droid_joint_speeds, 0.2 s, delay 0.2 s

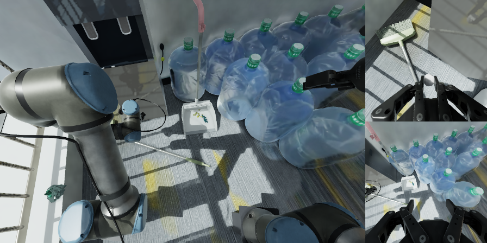R joints -72 -55 -110 -78 83 15, 381 -375 726, 49 1 -87, 2 -100 0, 88. L joints -79 -127 -130 2 101 -40, 510 337 192, 22 24 -95, 78 -62 2, 31. Camera 75 -31 1065, 47 7 -88, 7 -100 -5

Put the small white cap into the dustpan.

[0.00, 0.00, 0.00, 0.00, 0.00, 0.00, 0.00, -0.54, -0.24, 0.36, -0.10, 0.06, -0.07, 1.00]
